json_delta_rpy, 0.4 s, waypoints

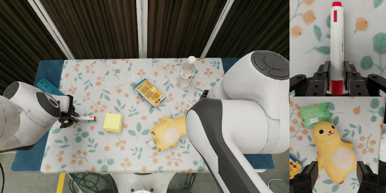R 354 -210 281, -1 9 -100, -100 0 1, 50. L 430 308 44, 1 -26 -97, -100 -4 0, 17. Camera 191 -33 868, 39 2 -92, 0 -100 -2

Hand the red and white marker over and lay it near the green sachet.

{"right": {"position": {"x": 39.3, "y": 64.6, "z": -39.0}, "rotation": {"roll": 7.1, "pitch": -0.2, "yaw": 0.0}}, "left": {"position": {"x": 3.1, "y": -80.8, "z": 94.6}, "rotation": {"roll": -0.2, "pitch": 0.7, "yaw": -0.6}, "grip": 0.00}}
